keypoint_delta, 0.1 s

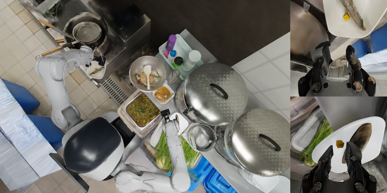R 227 1310 -36, 21 97 10, 91 -23 35, 30. L -430 1244 446, -19 97 14, -21 10 -97, 35. Camera 1348, 1 99 14, 100 -1 0

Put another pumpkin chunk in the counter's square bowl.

R501500499495501498503499502 L500500500501500504499500496
